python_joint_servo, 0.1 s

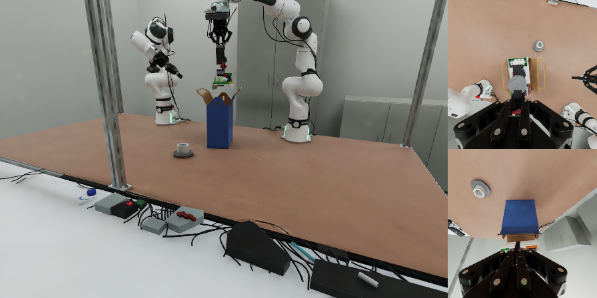R joints 28 -18 2 -132 57 115 78, 338 -120 403, -23 73 -64, -96 -30 0, 0. L joints -23 -4 -36 -80 0 74 -73, 257 109 556, 1 4 -100, 26 -97 -4, 19. Camera 1665 804 487, -85 -41 -32, -43 90 0
right.servo_j([0.497, -0.311, 0.029, -2.297, 0.997, 2.003, 1.369])
right.gripper.move(0.000)
left.servo_j([-0.400, -0.076, -0.625, -1.398, -0.002, 1.293, -1.266])
left.gripper.move(0.019)

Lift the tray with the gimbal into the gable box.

left.servo_j([-0.391, -0.099, -0.603, -1.455, -0.045, 1.363, -1.224])
left.gripper.move(0.000)
